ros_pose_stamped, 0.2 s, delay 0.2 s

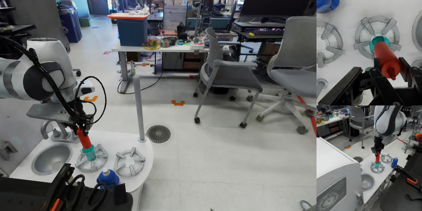R 567 4 174, -1 0 -100, 2 100 0, 35. Camera 194 -351 622, 79 11 -60, 14 -99 1
pose: {position: {x: 0.5671, y: 0.0040, z: 0.1740}, orientation: {x: -0.009, y: -1.000, z: -0.001, w: 0.007}}
gripper: {position: 0.0346}

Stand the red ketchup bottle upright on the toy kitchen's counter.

pose: {position: {x: 0.5570, y: 0.0026, z: 0.1839}, orientation: {x: -0.009, y: -1.000, z: 0.000, w: 0.012}}
gripper: {position: 0.0000}
